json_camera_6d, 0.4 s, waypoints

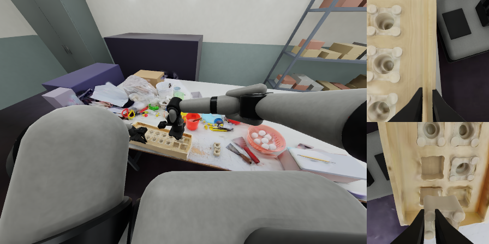R -33 96 619, -1 69 73, 29 -69 66, 10. L -255 133 680, 54 70 47, -29 68 -67, 9. Base. Camera 664, 0 -70 -72
{"right": {"position": [-0.033, 0.096, 0.619], "rotation": [-0.958, -0.214, 0.191, 0.287, -0.694, 0.660], "gripper": 0.010}, "left": {"position": [-0.255, 0.133, 0.680], "rotation": [0.787, -0.231, -0.572, -0.292, 0.678, -0.675], "gripper": 0.009}, "base": [0.000, 0.000, 0.000]}

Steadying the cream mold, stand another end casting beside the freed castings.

{"right": {"position": [0.110, 0.112, 0.621], "rotation": [-0.957, -0.213, 0.198, 0.291, -0.695, 0.657], "gripper": 0.000}, "left": {"position": [-0.255, 0.133, 0.681], "rotation": [0.787, -0.231, -0.572, -0.291, 0.679, -0.674], "gripper": 0.000}, "base": [0.000, 0.000, -0.001]}
